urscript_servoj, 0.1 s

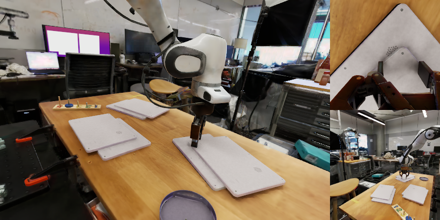R joints -5 41 -19 -107 25 145 27, 581 -248 30, 2 2 -100, 92 40 2, 52. Camera 107 -541 333, 67 66 -34, 72 -69 8
servoj([-0.0867, 0.7118, -0.3284, -1.8704, 0.4299, 2.5385, 0.4714])
rq_move(97)

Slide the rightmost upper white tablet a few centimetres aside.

servoj([-0.0855, 0.7319, -0.3399, -1.8490, 0.4131, 2.5224, 0.4778])
rq_move(98)
